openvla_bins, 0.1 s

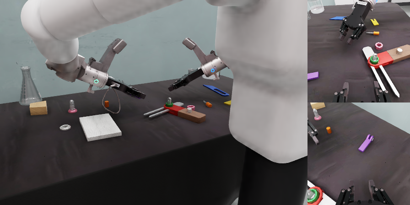R 74 -61 1083, -83 46 31, 20 -27 94, 33. L -52 -32 971, 78 31 54, 46 30 -84, 53. Camera 366, 0 -94 -34

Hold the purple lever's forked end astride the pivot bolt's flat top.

118 128 133 127 148 128 113 128 128 128 128 128 128 195
